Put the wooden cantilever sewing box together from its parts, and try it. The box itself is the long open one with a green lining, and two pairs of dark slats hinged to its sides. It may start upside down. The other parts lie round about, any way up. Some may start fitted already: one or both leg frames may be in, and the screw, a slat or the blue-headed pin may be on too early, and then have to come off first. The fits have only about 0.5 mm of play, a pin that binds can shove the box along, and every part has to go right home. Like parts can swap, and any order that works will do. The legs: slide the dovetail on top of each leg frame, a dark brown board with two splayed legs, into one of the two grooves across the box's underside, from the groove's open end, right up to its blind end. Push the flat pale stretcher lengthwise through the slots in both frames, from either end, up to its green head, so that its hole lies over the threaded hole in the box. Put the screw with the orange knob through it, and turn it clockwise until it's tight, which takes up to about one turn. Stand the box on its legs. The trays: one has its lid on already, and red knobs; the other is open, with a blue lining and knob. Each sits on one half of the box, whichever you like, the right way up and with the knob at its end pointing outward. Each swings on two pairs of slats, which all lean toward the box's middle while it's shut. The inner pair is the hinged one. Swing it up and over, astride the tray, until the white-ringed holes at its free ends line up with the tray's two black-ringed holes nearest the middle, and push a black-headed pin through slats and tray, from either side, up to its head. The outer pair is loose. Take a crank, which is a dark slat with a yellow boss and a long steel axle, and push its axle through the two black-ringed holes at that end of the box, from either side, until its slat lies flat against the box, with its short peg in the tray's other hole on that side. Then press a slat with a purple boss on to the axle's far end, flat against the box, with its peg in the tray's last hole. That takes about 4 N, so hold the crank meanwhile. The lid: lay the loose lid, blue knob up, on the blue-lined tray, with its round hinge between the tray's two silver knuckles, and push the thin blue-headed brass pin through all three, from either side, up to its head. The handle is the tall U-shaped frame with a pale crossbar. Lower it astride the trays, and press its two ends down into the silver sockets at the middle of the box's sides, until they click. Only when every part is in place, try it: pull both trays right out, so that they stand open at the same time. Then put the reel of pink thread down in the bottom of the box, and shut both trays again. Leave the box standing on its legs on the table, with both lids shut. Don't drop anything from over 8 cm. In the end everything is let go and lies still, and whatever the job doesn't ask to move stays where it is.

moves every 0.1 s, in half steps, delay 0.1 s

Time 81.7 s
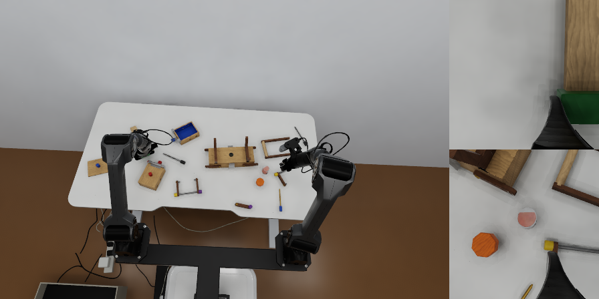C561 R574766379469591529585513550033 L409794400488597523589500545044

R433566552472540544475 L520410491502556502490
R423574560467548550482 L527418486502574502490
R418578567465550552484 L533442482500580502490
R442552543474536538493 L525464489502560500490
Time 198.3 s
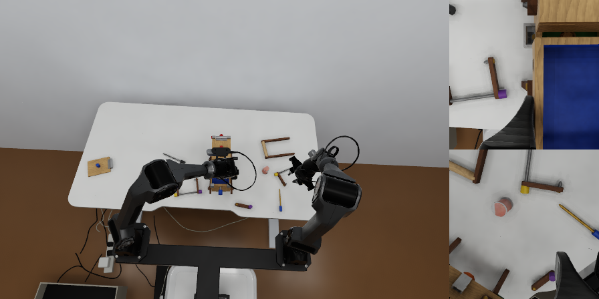C561 R578752355480597516550524417027 L503761360499597525600501500084

L509512512
L510504505
L510500503
L510500503
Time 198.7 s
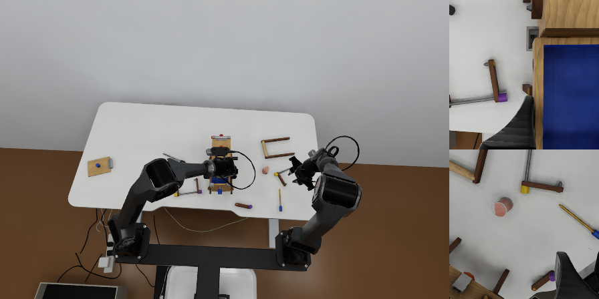C561 R578752355480597516550524417027 L503763362499597524600501501084

L510500503
L510500501
L508500502
L508500500
L508500500
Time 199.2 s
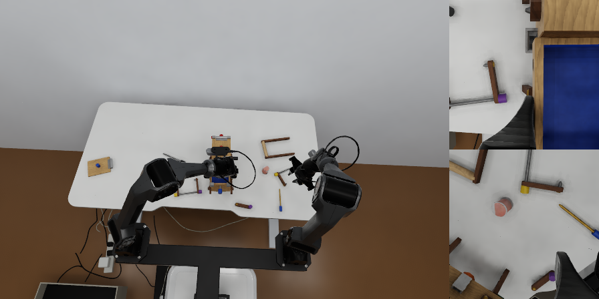C561 R578752355480597516550524417027 L503763362499597524600500501084

L506500500
L506500500
L508500500
L512500499
L514500499
L514500499
L512500497
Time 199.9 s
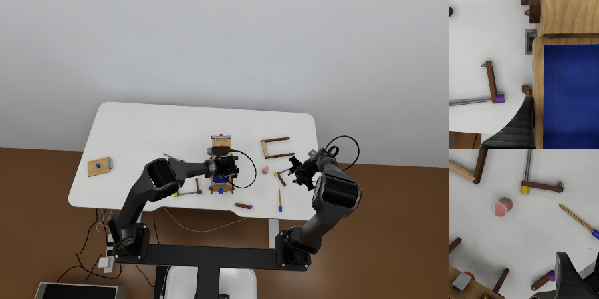C561 R578752355480597516550524417027 L504763362499597524600500502084

L510500497
L508500496
L508500496
L508500496
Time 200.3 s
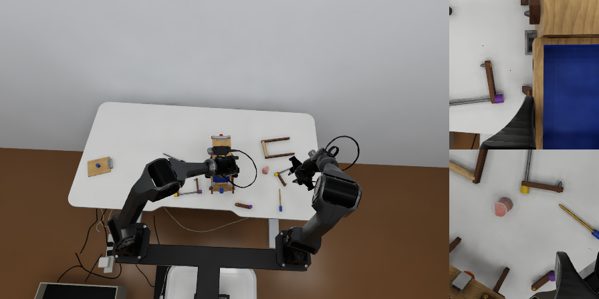C561 R578752355480597516550524417027 L504763362499597524600500502084

L508500496
L508500496
L508500496
L508500496500504500517
L508500496500504500517
L506500496500504500514
L494498494
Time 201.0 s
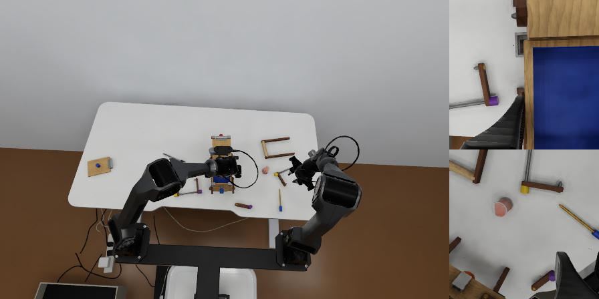C561 R578752355480597516550524417027 L507763362502597525600498499099

L486498497
L486498497
L488498499
L488510493
L487520487
L487528483
L491532482
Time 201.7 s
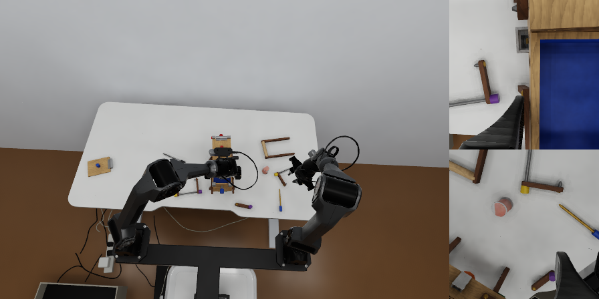C561 R578752355480597516550524417027 L506764361501597524600499500099

L495524490
L496516496
L496510500
L496508500
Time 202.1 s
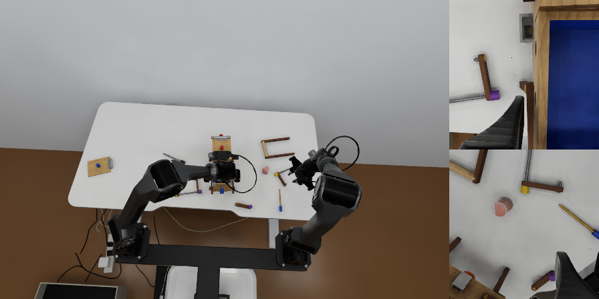C561 R578752355480597516550524417027 L505767359501597524600499500099

L496508500
L496508500
L496506500
L498504500
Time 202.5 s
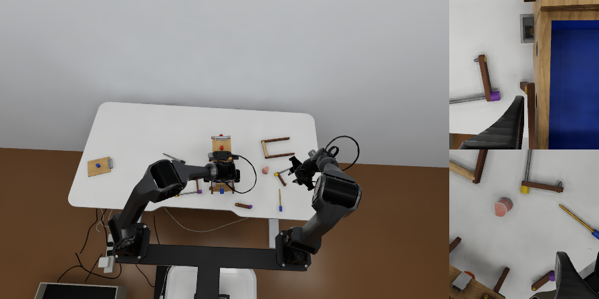C561 R578752355480597516550524417027 L505768359501597524600500500099

hold
hold
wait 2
L500500500500502500475
L500500500500502500475
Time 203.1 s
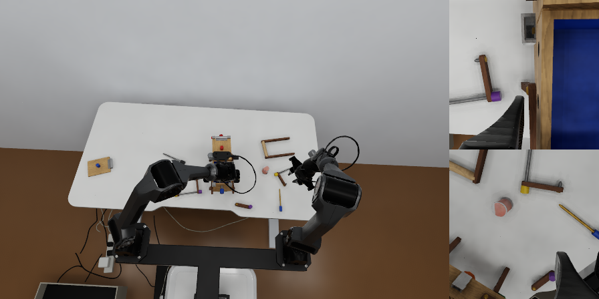C561 R578752355480597516550524417027 L505768359500597524600500500094

L498500500500502500487
L496500500500500500491
L496500500500500500491
L496500500500500502491
L496500500
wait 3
L498500500500500500514
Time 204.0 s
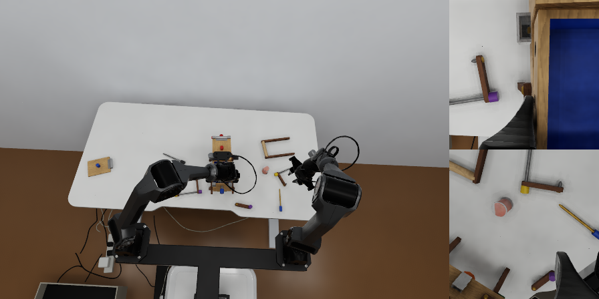C561 R578752355480597516550524417027 L505768359501597524600499499084

L498500500500500500514
L498500500500500500509
L504496504
L506496504
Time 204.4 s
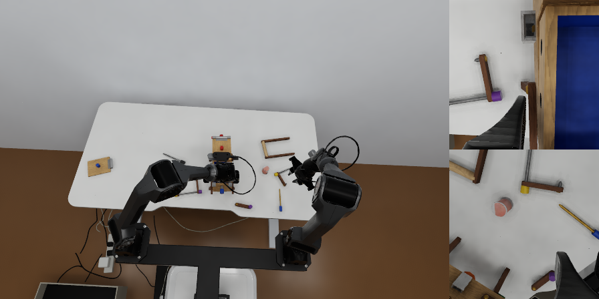C561 R578752355480597516550524417027 L504768359500597524600500499097

L506496504
L504496504
L504496504
L504496504
L504496504
L504498502
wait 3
L500486496
L500472492
L497442484
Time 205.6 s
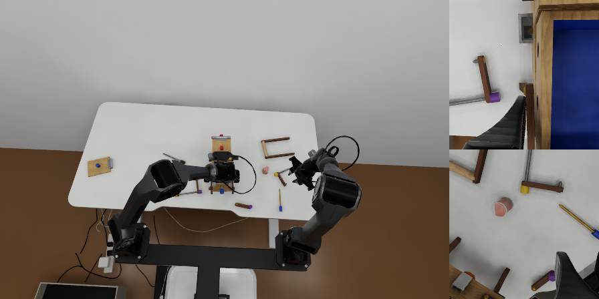C561 R578752355480597516550524417027 L505767359501597524600499499097

L493416478
L462402496498482500500
L433398516494466500500
L395426550492448498500
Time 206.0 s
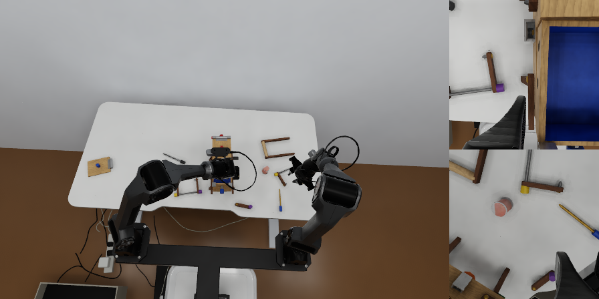C561 R578752355480597516550524417027 L503755359501597524600498503097

L370452576490438499500
L361482588490434497470
L359500588488432497470
L371530586490432495460
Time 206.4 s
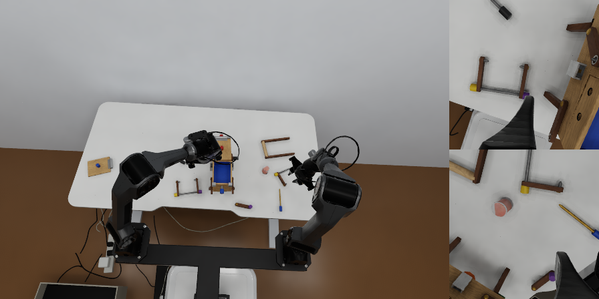C561 R578752355480597516550524417027 L483748372496598520593497536076

L381554583490432495468
L406602565488432495481
L429632554488432495500
L458642536490438493500
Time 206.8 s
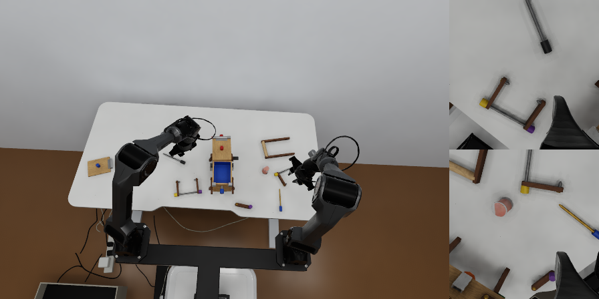C561 R578752355480597516550524417027 L462760387491599510569499572037

L477636525494442492500
L491608515496454494500
L499582510496464496500
L500546504498480498500
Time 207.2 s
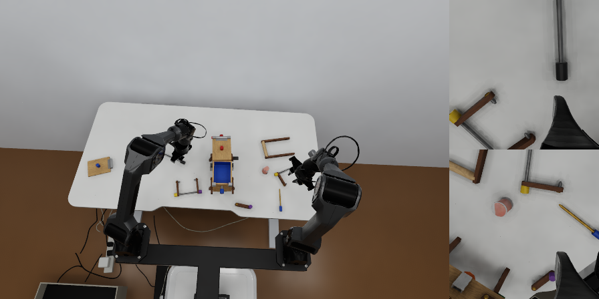C561 R578752355480597516551524417027 L459779390491600505548500588037

L502522500500488498500
L502510498
L502506496
L500506496
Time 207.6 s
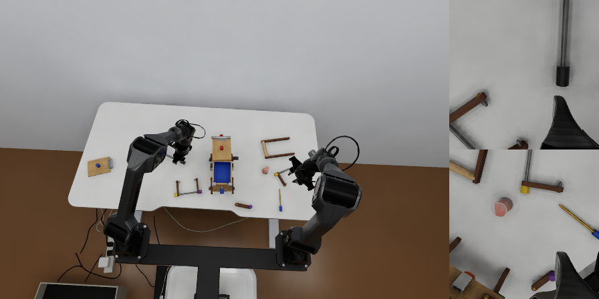C561 R578752355480597516551524417027 L460781391492600505544499590037

L500506494
L500506494
L500506494
L498506494
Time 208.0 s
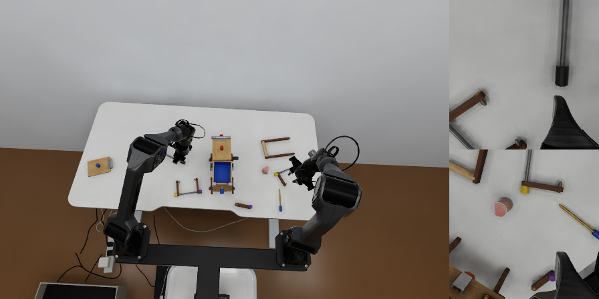C561 R578752355480597516551524417027 L460781391492600505543498590037

L498504494
L498504496
hold
hold
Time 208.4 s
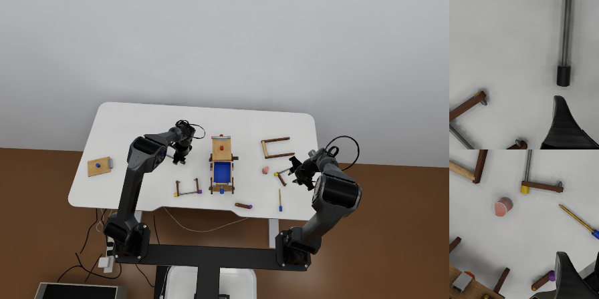C561 R578752355480597516551524417027 L460782391492600505543499590037

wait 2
L498510500
L498520500
L498538500
L496552502
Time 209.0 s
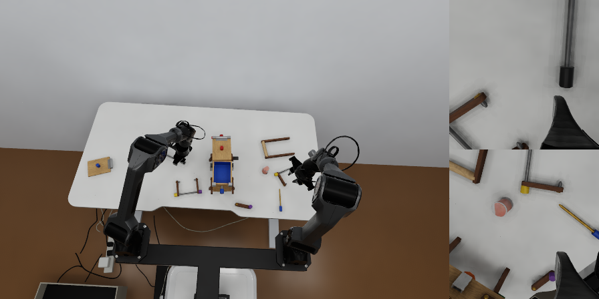C561 R578752355480597516551524417027 L460785390492600504543499590037

L496558504
L494558506
L497546510
L499534514
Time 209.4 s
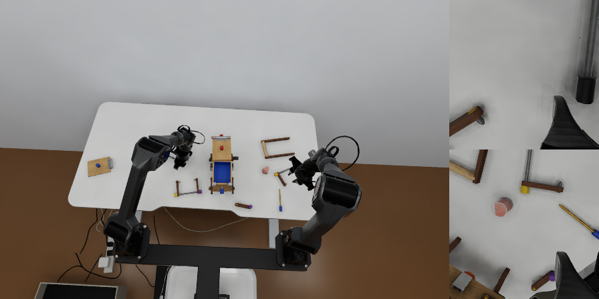C561 R578752355480597516551524417027 L459795388492600502543501590037

L501514518
L503502518
L503496518
L501496516
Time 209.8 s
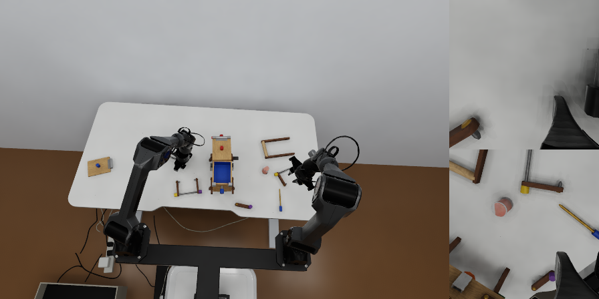C561 R578752355480597516551524417027 L459797389492600503543501590037

L501496514
L501496514
L503496512
L502498508
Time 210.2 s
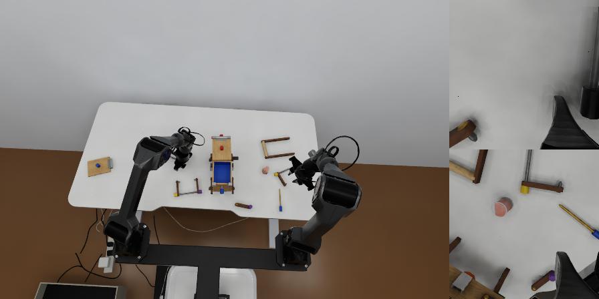C561 R578752355480597516551524417027 L459797390492600504543500590037

hold
hold
hold
hold
L500500500498500500464
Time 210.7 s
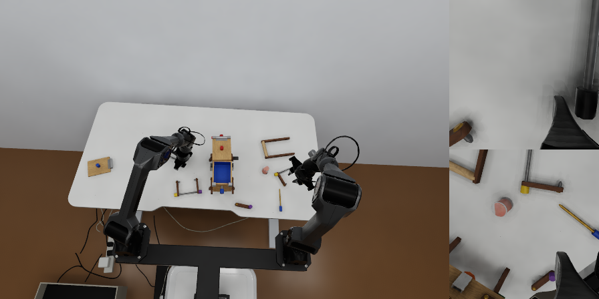C561 R578752355480597516551524417027 L459797391492600505543499590037

L500500500498500500464
L500500498498500500479
L498500494498500500487
L498500494498500500487
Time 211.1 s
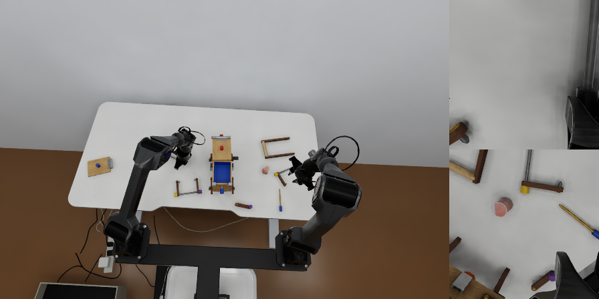C561 R578752355480597516551524417027 L459797391492600505543499590015

L498500496498500500487
L498500496
L498500496
L498500496
L498500496
L498500496
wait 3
L498484496
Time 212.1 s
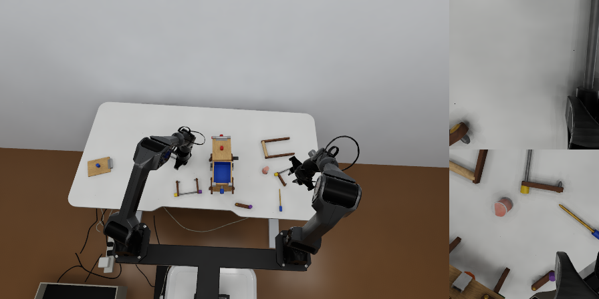C561 R578752355480597516551524417027 L459797391492600505543499590015

L500470496
L501446488500522500490
L503424484504542498490
L502430472506568498490
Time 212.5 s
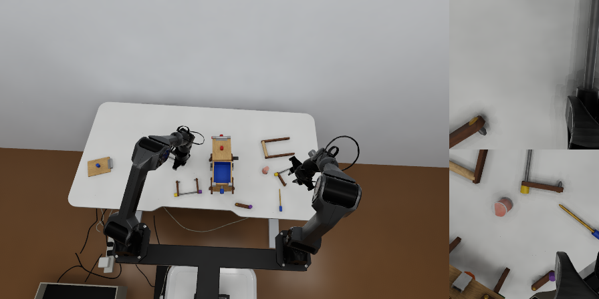C561 R578752355480597516551524417027 L457791388492600502550502587015

L506446464508586496490
L514466459508596494490
L516476461510602491490
R480500501500492498511 L516478463510604491490
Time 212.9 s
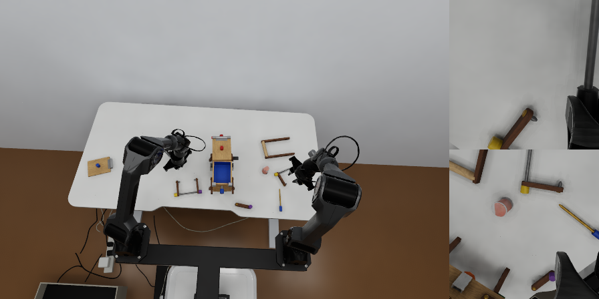C561 R578752355480597516551524417027 L454785377496600503583502556015

R460500500500484496511 L518480465512604491490
R424500502500470492522 L520480465512604491490
R400500502497460488517 L520480463512602491490
R370500503497448484529 L520480461510602491490
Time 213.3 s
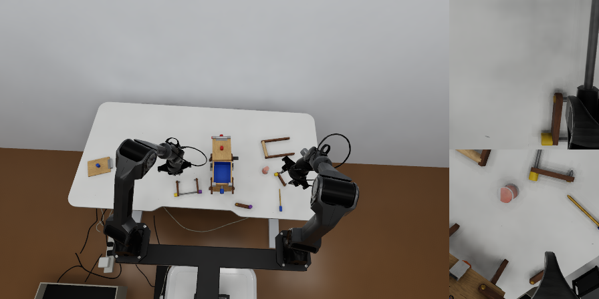C561 R570752355481597513560522424049 L453783369501600503600499509015

R352498506499442482521 L520480461509602489490
R340496511499436482531 L518480461509602489490
R338498509497436482522 L514480463511600489490
R338500507497434480516 L510480465512598491490
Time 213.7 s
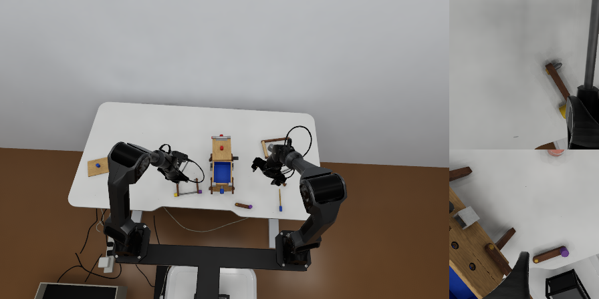C561 R541752357486599506587515453093 L454781358509600498585491449015

R338502503495434480506 L506480466512598493490
R352504502495440480500 L504480464512598493490
R368504504495446482500 L504482462512598493490
R404510503497458484500 L502484464510590493490
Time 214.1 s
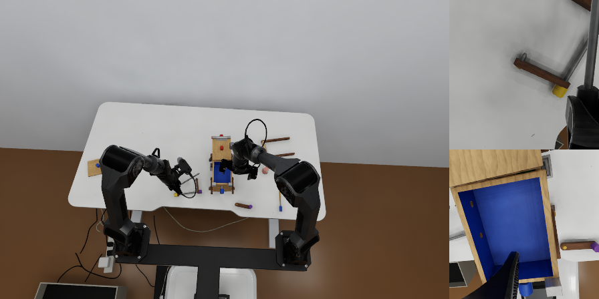C561 R514752357494600501599506488098 L454778350513599494546489412015

R430514504497468486500 L502486466508584496490
R466512502497480490500 L502488472506566498490
R488508503498490494500 L501488480506550498490
R500502502500496496500 L501492490506528498490
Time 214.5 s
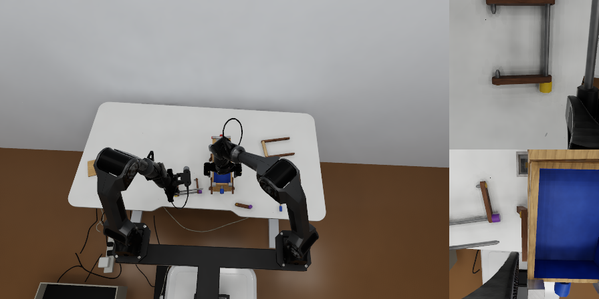C561 R505754357498600500600502501098 L454777345513599491511489401015

R504502504 L502494500506516500490
R504500506 L502496504504506500490
R504500504 L502496508
R502500504 L500494508
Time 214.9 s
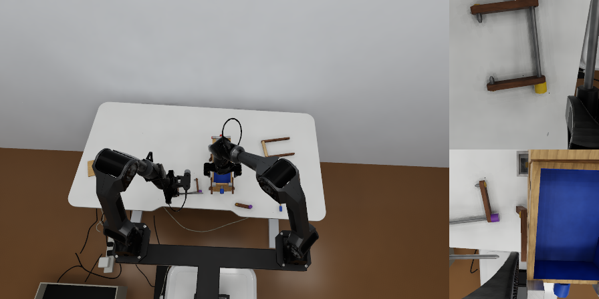C561 R505754357499600500600501502098 L453777344513599490502490401015

L500496508
L500496506
L500498504
L500498504
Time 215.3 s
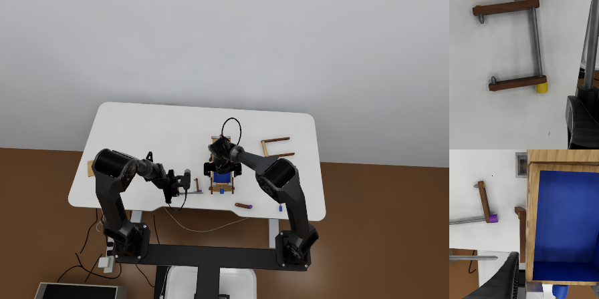C561 R505754358500600500600500502098 L454776344513599491502491400015

hold
hold
R500510500
R500522500
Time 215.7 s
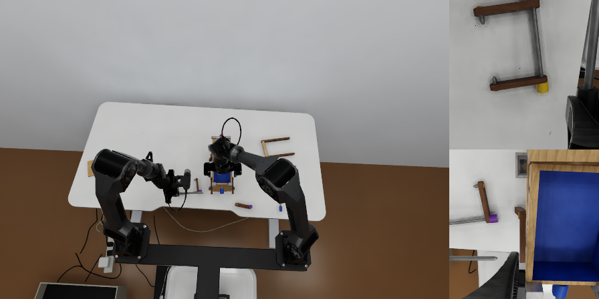C561 R505754358500600500600500502098 L453776344513599491501491400015

R500540502
R502556502500502500500
R502564502
R502564500
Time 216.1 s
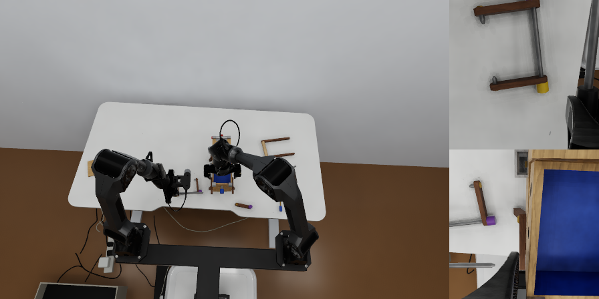C561 R505760358501600499600499502098 L453776344513599491502491400015

R502554502
R502542502
R502526502
R502514502
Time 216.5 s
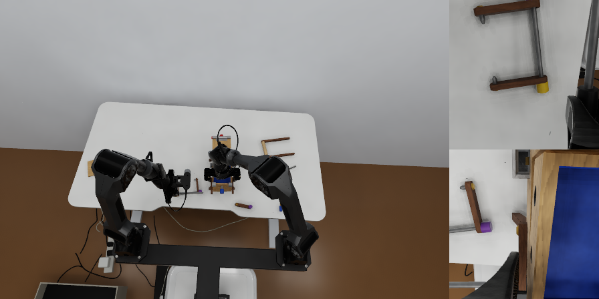C561 R505769357501600498600499503098 L453776344513599491502491400015

R502506502
R502506502
R502506500
R502504500
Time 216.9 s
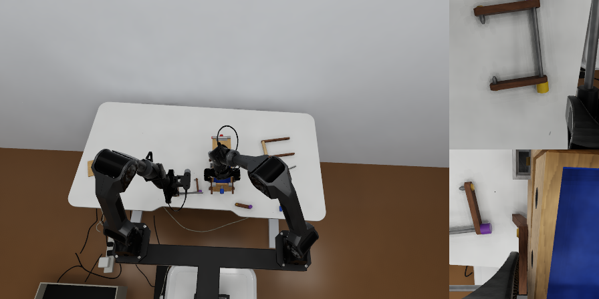C561 R505769358501600499600499503098 L453776344513599491502491400015

R502504500
hold
hold
hold
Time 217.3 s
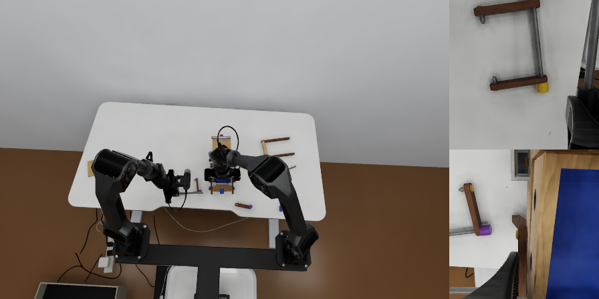C561 R505769358500600499600500502098 L453776344513599491502491400015

hold
R500500500500500500475
R500500500500500500475
R500500500500500500486
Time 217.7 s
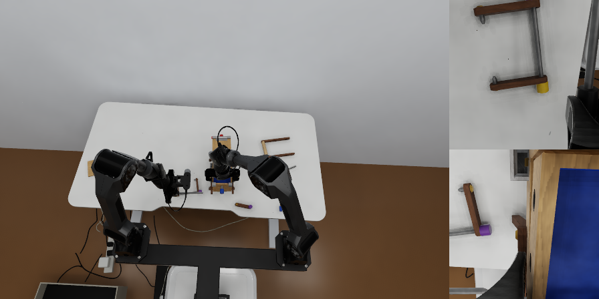C561 R505769358500600499600500502086 L453776344513599491502491400015

R500500500500500500491
R500500500500500500491
R500500500500500500491
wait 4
R502500500500500500517
R500500500500500500517
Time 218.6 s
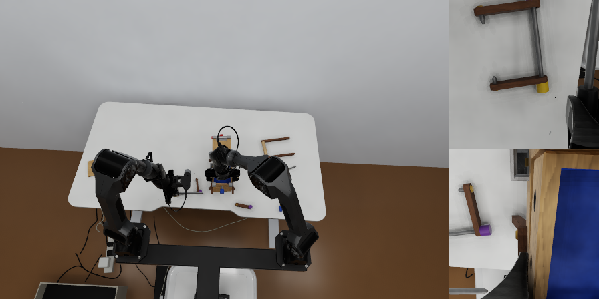C561 R505769358500600499600500502088 L453776344513599491502491400015

R500500500500500500511
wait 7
R500486500
R500474500
R500448500
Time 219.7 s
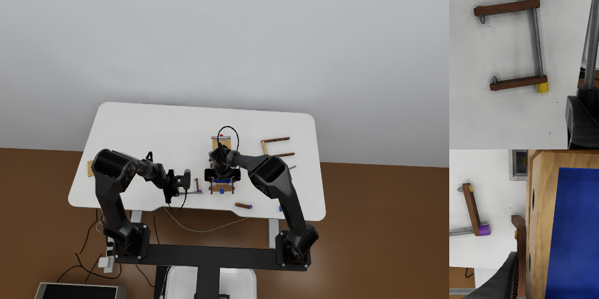C561 R505769358500600499600500502099 L453776344513599491502491400015

R500426500
R499440490
R497462480
R499498474
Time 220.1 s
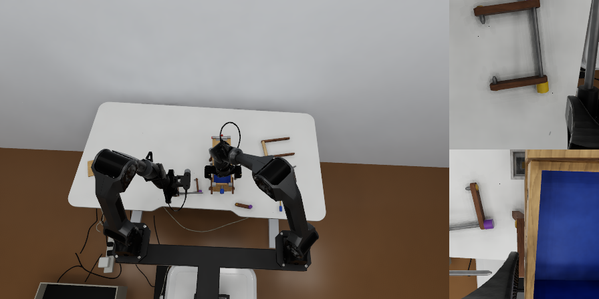C561 R506761358500600500600500501099 L453776344513599491502491400015

R500522468
R498534470
R495540474
R497538478
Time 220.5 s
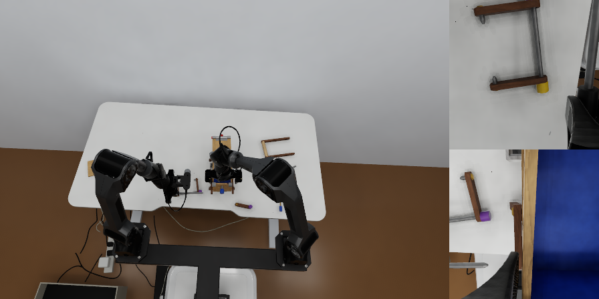C561 R506765353500600499600500501099 L453776344513599491502491400015

R497534480
R497520488500500500477
R498510492500500500477
R498504494500500500488
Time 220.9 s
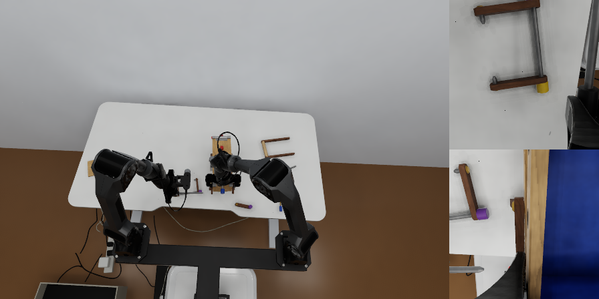C561 R506769351500600499600500501087 L453776344513599491502491400015

R500504494500500500492
R500504494498500500492
R500504496498500500492
R500504496
R500504496
R500504496
R500504496
R500504496
R500504496
R500504496
R500504496
R500504496
R500504496
R500504496
R500502496
R500502496500500500516
R502504496500500498516
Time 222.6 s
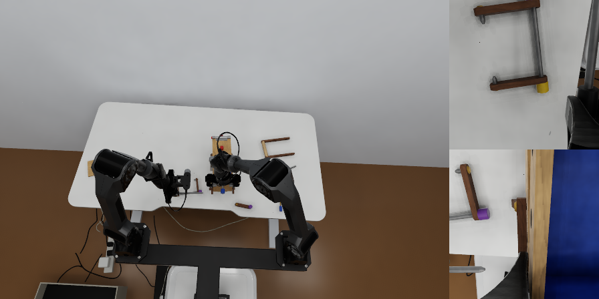C561 R506769351500600500600500501089 L453776344513599491502491400015

R500502496500500500511
hold
R496494502
R498494502
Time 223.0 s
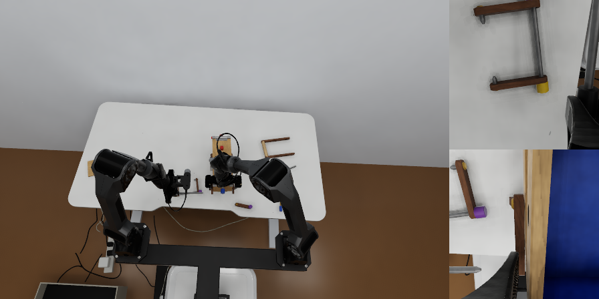C561 R506770350501600499600499501099 L453776344513599491502491400015

R498494502
R498496502
R498496502
R498496502
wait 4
R500486500 L516500499
R500474500 L534502500
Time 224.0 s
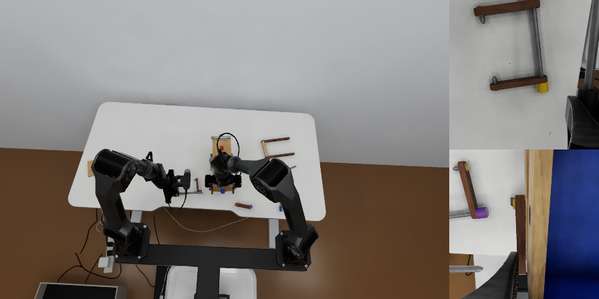C561 R506769351500600499600500501099 L454776344513599491502491400015

R500448498 L540500502
R502428498 L540502504502498498490
R508404502508484504500 L524504503
R514390505519470509500 L512506501
